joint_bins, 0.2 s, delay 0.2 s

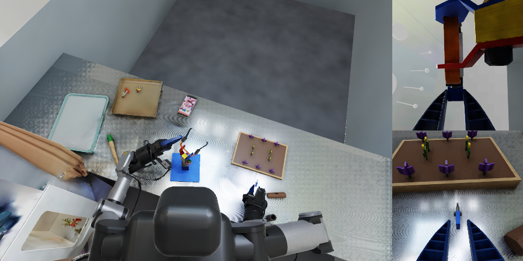R joints -20 -74 96 -127 46 89 43, 255 -376 22, 81 -30 -50, -35 -94 1, 23. L joints -24 25 -15 -72 -29 -64 129, 440 32 255, 31 -86 42, 35 -30 -89, 21. Camera 30 -36 1193, 43 -1 -90, 1 -100 2

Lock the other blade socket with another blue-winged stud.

127 128 127 132 126 125 130 54 128 128 128 128 128 128 128 0
